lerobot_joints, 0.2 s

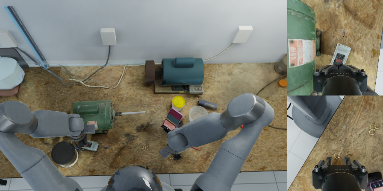R joints -132 -61 56 127 38 -32 -21, 261 -183 29, -1 0 -100, 85 53 -1, 38. L joints 118 58 -34 -117 -68 21 17, 336 284 52, 0 0 -100, -100 -7 0, 0. Camera -21 -16 1327, 45 -2 -89, -3 -100 0
{"right_j1.pos": -132.1, "right_j2.pos": -61.2, "right_j3.pos": 56.1, "right_j4.pos": 127.5, "right_j5.pos": 38.3, "right_j6.pos": -31.9, "right_j7.pos": -21.4, "right_grip.pos": 37, "left_j1.pos": 117.8, "left_j2.pos": 57.7, "left_j3.pos": -34.4, "left_j4.pos": -117.3, "left_j5.pos": -68.5, "left_j6.pos": 20.8, "left_j7.pos": 16.9, "left_grip.pos": 0}

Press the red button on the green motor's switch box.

{"right_j1.pos": -132.1, "right_j2.pos": -61.2, "right_j3.pos": 56.1, "right_j4.pos": 127.5, "right_j5.pos": 38.3, "right_j6.pos": -31.9, "right_j7.pos": -21.4, "right_grip.pos": 37, "left_j1.pos": 115.9, "left_j2.pos": 57.9, "left_j3.pos": -33.9, "left_j4.pos": -117.9, "left_j5.pos": -68.7, "left_j6.pos": 20.9, "left_j7.pos": 18.1, "left_grip.pos": 0}
